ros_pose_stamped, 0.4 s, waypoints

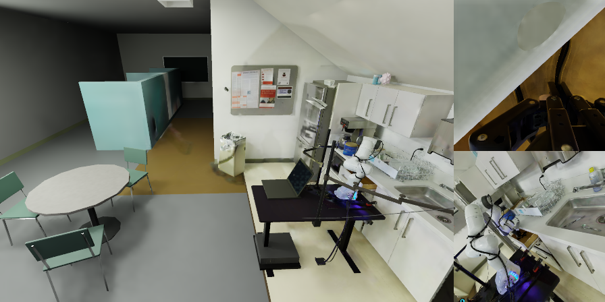R 344 460 604, 18 1 -98, -70 -70 -13, 8. Camera -1380 -1827 2036, 4 91 -41, 100 -4 0
pose: {position: {x: 0.3436, y: 0.4605, z: 0.6043}, orientation: {x: -0.920, y: 0.383, z: -0.080, w: 0.039}}
gripper: {position: 0.0076}

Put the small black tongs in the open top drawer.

pose: {position: {x: 0.3416, y: 0.4679, z: 0.6053}, orientation: {x: -0.925, y: 0.369, z: -0.074, w: 0.052}}
gripper: {position: 0.0255}
